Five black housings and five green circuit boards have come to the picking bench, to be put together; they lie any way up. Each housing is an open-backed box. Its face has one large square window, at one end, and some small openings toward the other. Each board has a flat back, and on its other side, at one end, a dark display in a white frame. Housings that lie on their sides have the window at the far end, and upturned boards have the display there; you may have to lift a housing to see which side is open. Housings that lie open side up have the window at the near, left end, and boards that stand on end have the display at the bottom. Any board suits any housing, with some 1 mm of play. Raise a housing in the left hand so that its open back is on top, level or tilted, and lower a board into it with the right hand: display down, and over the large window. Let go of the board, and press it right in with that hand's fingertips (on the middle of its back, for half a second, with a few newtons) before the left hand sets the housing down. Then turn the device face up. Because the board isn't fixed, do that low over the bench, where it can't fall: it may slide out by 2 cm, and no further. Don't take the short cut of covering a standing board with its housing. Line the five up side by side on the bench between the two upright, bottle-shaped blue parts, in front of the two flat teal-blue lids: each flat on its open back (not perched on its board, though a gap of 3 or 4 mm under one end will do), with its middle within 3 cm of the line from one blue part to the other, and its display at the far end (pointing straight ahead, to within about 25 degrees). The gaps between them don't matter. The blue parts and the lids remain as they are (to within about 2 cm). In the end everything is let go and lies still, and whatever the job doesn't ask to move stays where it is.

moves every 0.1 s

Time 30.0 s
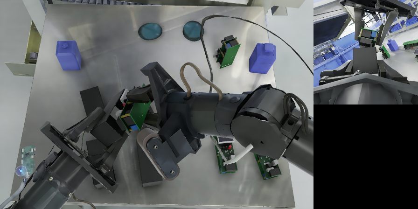C565 R495630309435566537545573448034 L484637306561499579565557450041

R498497504508508496490
R497497503507508496490
R497496503506506497490
R499497501504504498490
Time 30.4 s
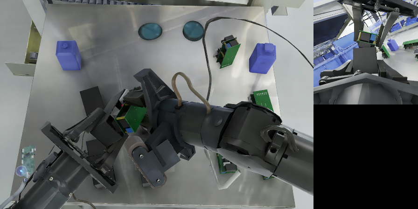C565 R494630309441567545544573448034 L484637306561499579565557450041

R501498499503502499490
R501499497
R503501496502499497490
R505503495501498495490
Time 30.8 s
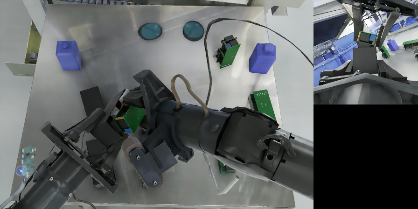C565 R494630308442567546543573447034 L484637306561500579565557450041

R505504494500498494490
R504503495499495491490 L499498501
R503504496498493488490 L498498501
R501504498497492485490 L498498501
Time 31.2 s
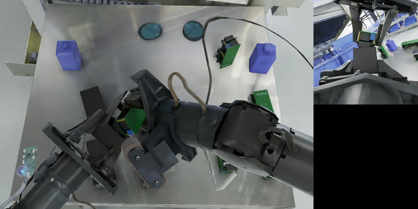C565 R495630308445572543550569447034 L485637305562500578564558449041

R500504499497491485490 L498498501
R499504500496491485490 L498498502
R499504500495491485490 L498499502
R498503501495491487490 L499498501
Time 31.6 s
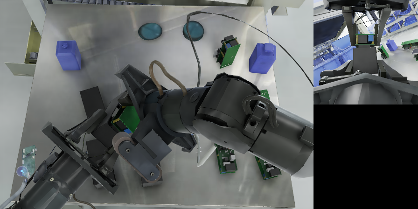C565 R493630308453581534563558449034 L484637305562500578564558450041

R498503502496492489490
R499502501497494492490
R499502501498495494490
R498502501499496495490
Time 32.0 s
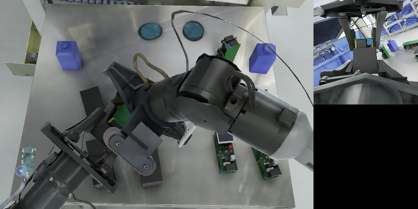C565 R490631309456586527570551450034 L484637306561499579565557450041

R500501501499497496490
R500501500
R499503499500499499490 L501501499
R499503499 L502501499
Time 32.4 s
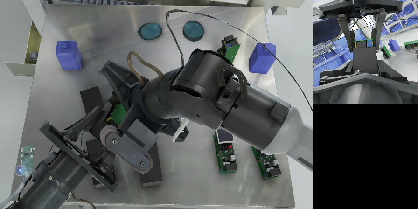C565 R490631309457586526571550451034 L483636306560499580566557451041

R498503499499499502490 L502501499
R497504498499499503490 L502501498
R498503498499499504490 L502501498
R500502499498499504490 L502501498
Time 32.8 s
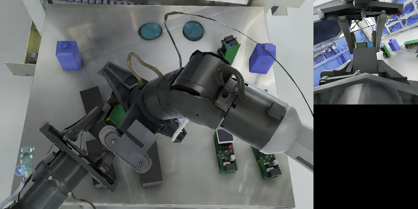C565 R489632309455586525570551451034 L483637306560500580566557451041

R501500499499499503490 L502500498
R501499498 L503499498
R501498498 L503499498
R502498498 L502499498
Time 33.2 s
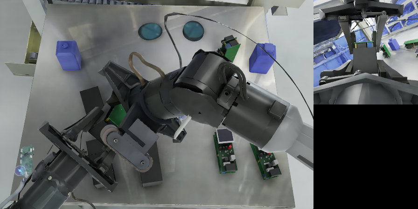C565 R488633309454585524570552451034 L483637306560500580566557451041

R502498498 L502499499
R501498499 L502499499
hold
hold
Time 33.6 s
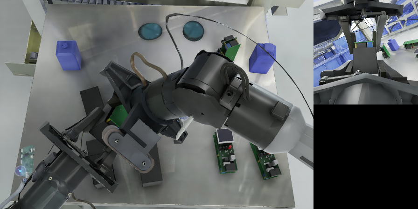C565 R489633309453585524569552450034 L483637306561499579565557450041

hold
R500499500501499500515
R500499500500499500515
R500499500500499500513
L498502502
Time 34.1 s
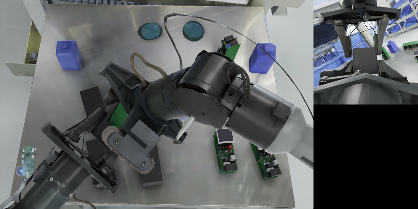C565 R488632309452585523569553451048 L485636305562498578564558450041

L497504502
L497504502
L497503502
R505497501 L497503502
R509494501 L497503502
R514488503 L497503502
R518482505 L497502501
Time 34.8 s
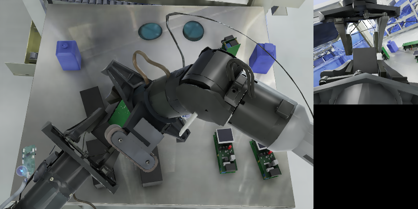C565 R490631309453585523570552451048 L485636305562498578565558450041

R514484504501501500460 L498502501
R509490501501501500460 L498502501
R505496500500500500467
R505498500500500499487
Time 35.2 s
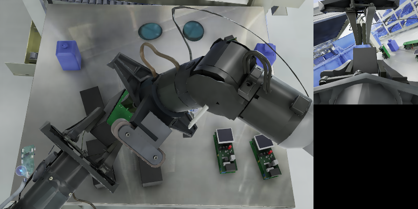C565 R492628310452585523570553451000 L484637306561499579565557450041

R505498500
R504498500
R503498501
R498496506503503506500
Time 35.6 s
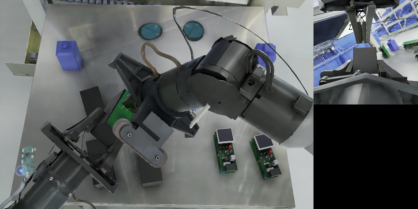C565 R493628310452585523570553451000 L484637306561499579565557450041

R493495510505506511500
R489498513506508515500
R487502514506510518500
R489507509504508513500
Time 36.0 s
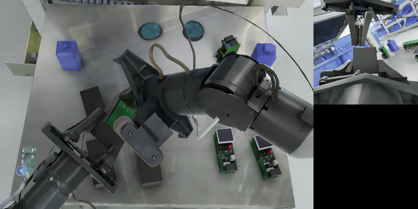C565 R490628313444576532558564450000 L484637306562499579565557450041

R491508504503506509500
R493505501502503505500
R493504499501501503500
R492504499
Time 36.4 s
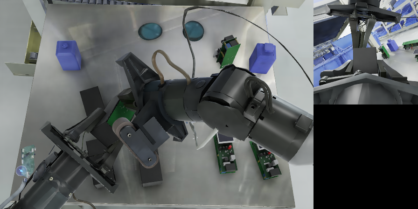C565 R490630313442574535554567449000 L484637306562499579565557450041

R491505498
R492505499
R492507499500500501500
R492508498
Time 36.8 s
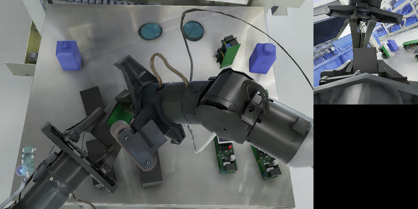C565 R489631312441573535553567448000 L484637306562499579565557450041

R492508498
R493507500
R494506501
R494506501
R494506501
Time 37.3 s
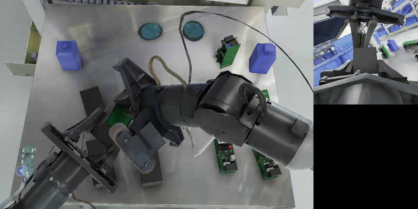C565 R488632312441573534553567448000 L484637306562499579565557450041

R494506501
R495505501
R496504500 L501498499
R497503500 L502497499
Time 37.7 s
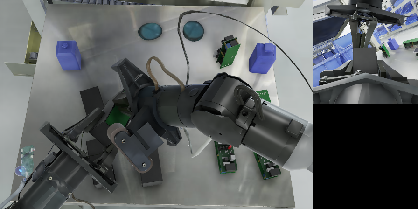C565 R487632312441572535553568449000 L483638306561500579565557450041

R498502500 L502497499
R499502499 L502496499
L503496499
L503496499
L502497499
L502497499
L502497499
L502497499
R505497498499500499500 L502497499
R510494497498500498500 L502497499
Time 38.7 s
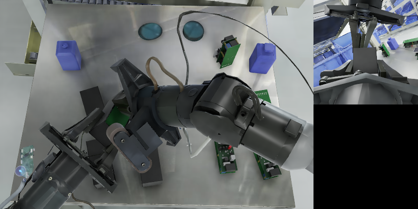C565 R487632312441573535553568449000 L483638306561501579565557450041

R520487500496504499514 L509500501499502503490
R530480503494508499508 L516504502497503506490
R539481514488520503514 L527511508494504512490
R545486524484531506509 L534520513492504517490
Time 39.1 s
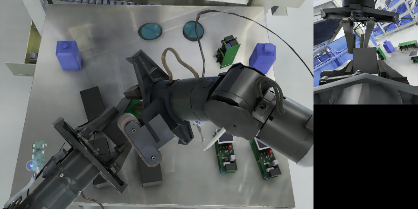C565 R495630314446576536546563437014 L491636306565504576559560446041

R548490534481542510518 L539529517489505521490
R550493538480547512512 L539534520488506523490
R552494538481550514517 L537536522487506523490
R552493537482552516512 L536537522486508523490
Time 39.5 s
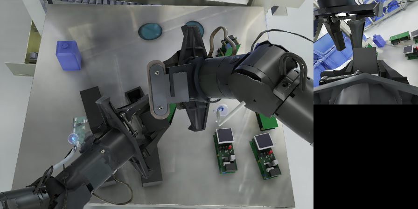C565 R511632325460581543501547412037 L505640314566523571543566439041

R552491534485552518518 L536538524485509523490
R551489532487553519512 L536539526483510522490
R551489528489553520518 L534533533484510520490
R558491527489554518512 L528520543486508516490
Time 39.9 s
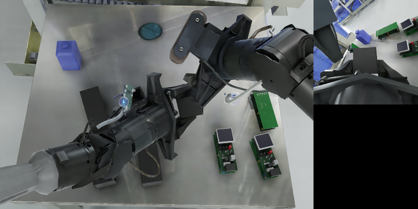C565 R525633335472582550443527423060 L521649324567546558518566427041

R564492524490554517508 L520508553490506513490
R566493521492554516500 L515502556493506513490
R567493517494554516500 L506503554497506515490
R567492514495554517500 L498505552500506517490
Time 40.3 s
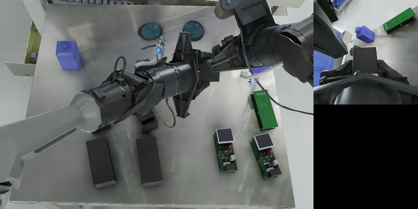C565 R542633342488584553405506468065 L530651343563558552497569428041

R566491510497554517500 L491507542501504515490
R566491507498554517500 L488506532501502512490
R559490504499547515500 L488500516499500506490
R552489502501541513500 L489495504497498500490
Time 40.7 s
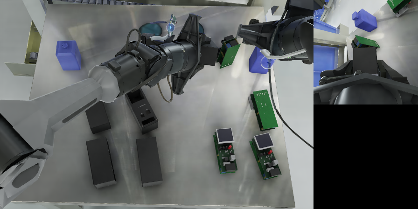C565 R558634345501585552404486524065 L529657355556564552481571432041

R537488499502525507500 L489490498495497497490
R525488498502514501500 L489488497495496496490
R518489496501505497500 L489488497494496495490
R516490496501503496500 L489488496494495495490
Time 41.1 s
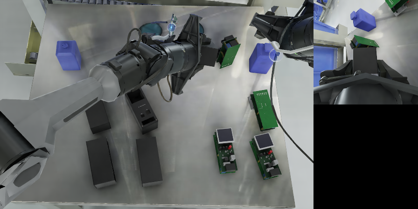C565 R562634345504585552410480539065 L529657355556565551480571432041

R515490497501502496500 L491488496495496495490
R515489497501502496500 L494490496497497496490
R512491497501502497500 L497495497498498497490
R508494498 L499500498
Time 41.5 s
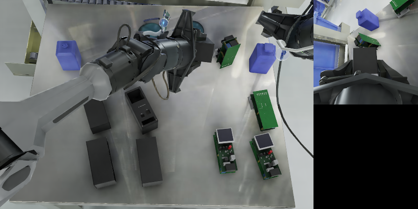C565 R565632345506585553410482540065 L527653355557564552485570430041

R504498499 L500502499
hold
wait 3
L500506501499501502490
L500512502499501504490
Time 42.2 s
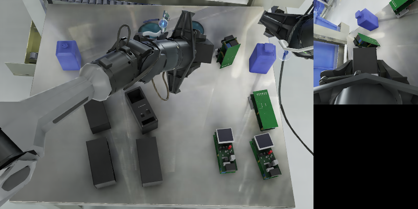C565 R566631344507585553410483540065 L527654354556565551485569429041

L500518503500502506490
L499522506501503508490
L498523509502505511490
L497522511504507514490
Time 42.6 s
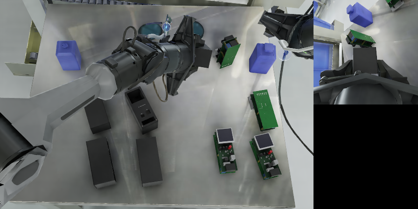C565 R566631344507585553410483540065 L526660355553569549478567429041

L494519514507509518490
L492518516509511520490
L491516518511512522490
L491515519513513523490
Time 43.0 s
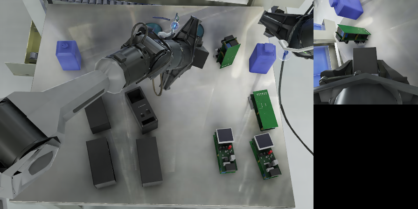C565 R566631344507585553410483540065 L524665360545574550459567439041

L492512517514514524490
L493511516514515525490
L496508513514515525490
L499508510515515525490
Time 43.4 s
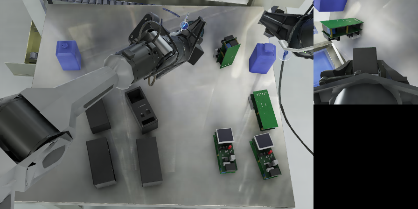C565 R566631344507585553410483540065 L522667365536575556436563456041

L500508506515515525490
L501507505515515526490
L500507503514515527490
L499506502514514527490
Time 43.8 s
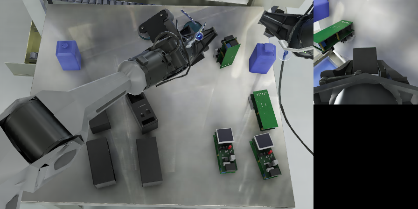C565 R566631344507585553410483540065 L524669366528574562418552476041

L497506500514513528490
L496506500514512529490
L493507498514511531490
L490508497514509532490
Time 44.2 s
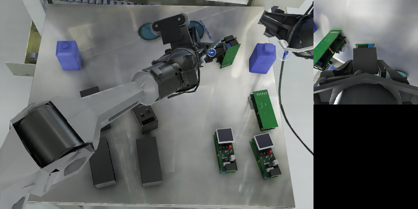C565 R566631344507585553410483540065 L525670365520571568406532494041

L488506497515507532490
L486504498517506532490
L489504498518505528490
L492504498518504526490
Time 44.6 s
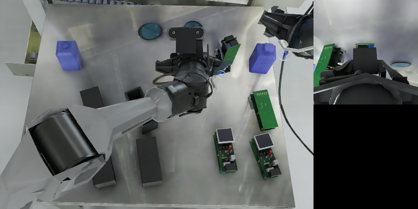C565 R566631344507585553410483540065 L526672363513565575401511507041

L495506498515503521490
L496508498512502518490
L497509498507501513490
L498510498502500509490
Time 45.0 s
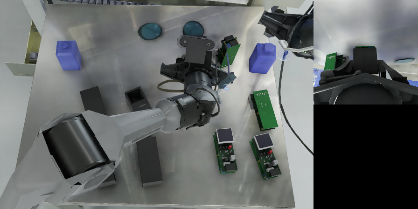C565 R566631344507585553410483540065 L528675361510559580401499514041

L496507499502499508490
L496506500502499507490
L494506500503499508490
L494506500503500508490
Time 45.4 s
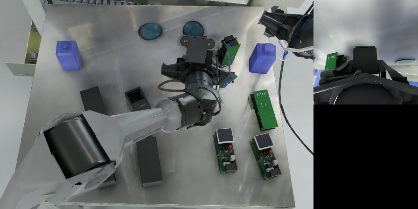C565 R566631344507585553410483540065 L528675361510560579401499513040

L494506500503499508490
L494506500503499508490
L494506500503500508490
L494505500502500506490
L494504500501499504490
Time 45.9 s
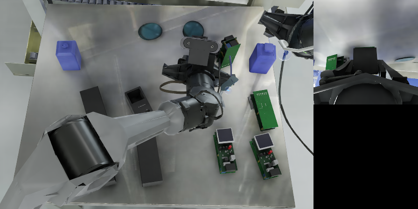C565 R566631344507585553410483540065 L529675361508558581401495514040

L494504500
L495503500
L495503500
L495503500
L495503500
L495503500
L495503500
L496503500
L496503500
L498499501500500500490
L501496502501501500490
L501497502501501500520
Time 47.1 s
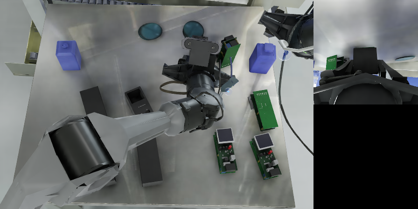C565 R566631344507585553410483540065 L529675361508558581401493514041

L501497502501500500520
L501497501501500500518
L505486504502501497500
L506485504502501497500
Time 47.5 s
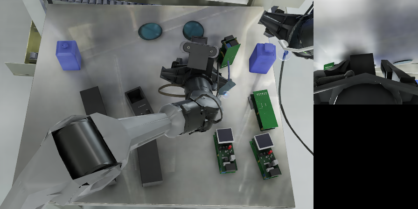C565 R566631344507585553410483540065 L527678361505559581401490514059

L506485504502501497500
L506486504502501497500
L505484501502501496500
L503482498502500497500
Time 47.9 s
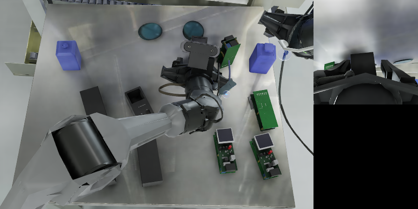C565 R566631344507585553410483540065 L527678361506559581401490514059

L502475491501500497500
L501469484
L501459480501501499500
L500452479
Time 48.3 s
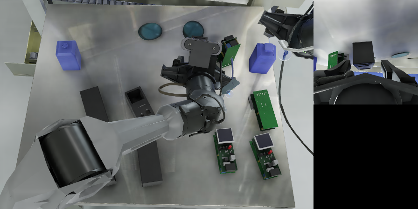C565 R566631344507585553410483540065 L527669357506559581401491514059

L490449485502504506500
L479449491503506511500
L459455501503508520500
L444461509503509526500
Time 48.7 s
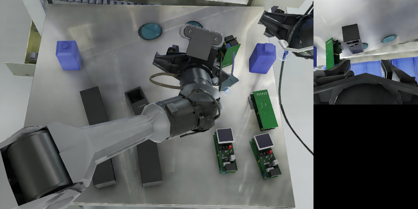C565 R566631344507585553410483540065 L520654354504558582405477521059

R491500504500497500500 L431468513502509531500
R482501507500495500500 L425472512501509533500
R460503514500490500500 L424476507499510534500
R442507519499485499500 L424478503498511535500
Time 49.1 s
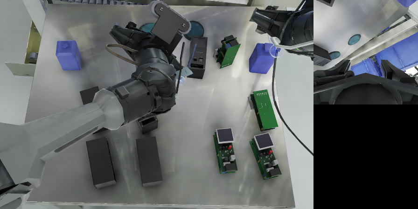C565 R559631347504584553408482535065 L494645358490557582422445529059

R427510520498483499500 L424481498496511535500
R421512518498482499500 L424484494494511536500
R418513511499482499500 L425487489492511536500
R419514505499482499500 L425491485491511537500
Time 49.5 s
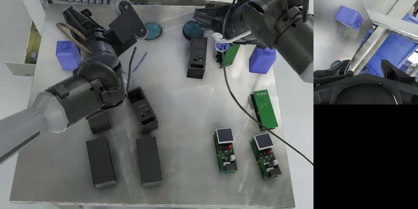C565 R534635353494586551403484516065 L468638355477556580453422541059

R419515498499482500500 L427495480489511537500
R419515493499483500500 L428498477487511537500
R420515487499483500500 L428498472486511537500
R420515482500483500500 L428498467484510536500
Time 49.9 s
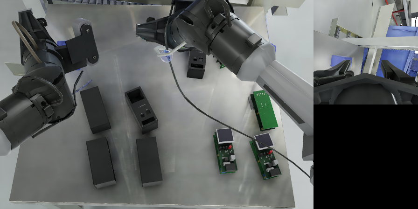C565 R508642352486587548401485498065 L442635345464555576490417555059

R422520476499483500500 L430500461483510536500
R423523472499484499500 L433502458482509535500
R426526467499484499500 L445506460483508530500
R428527464499484499500 L455507464484506525500
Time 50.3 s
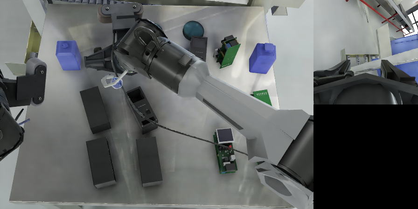C565 R483654344480589542403488480065 L419633330451552570522429567059

R439525464499486499500 L475507481489505516500
R448522467499488499500 L491508495493503509500
R468509478500492500500 L501508505496503504500
R484496488501496502500 L504509508497502502500
